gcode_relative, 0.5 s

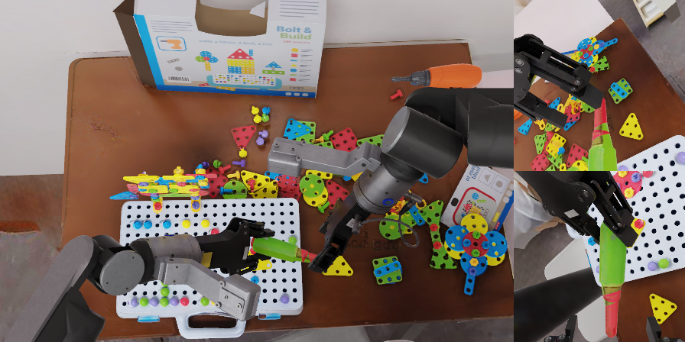R 274 -96 202, -13 42 -90, 70 -60 -39, 62. L 314 -21 162, -4 -78 -63, -69 48 -54, 28. Camera 120 67 1089, 31 -12 -94, -36 -93 0

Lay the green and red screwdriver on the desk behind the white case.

T1 G91 G1 X-0.3 Y-0.2 Z0.0 A0.0 B0.0 C0.0 S62.5
T2 G91 G1 X20.4 Y50.0 Z51.7 A0.7 B5.2 C12.0 S14.7
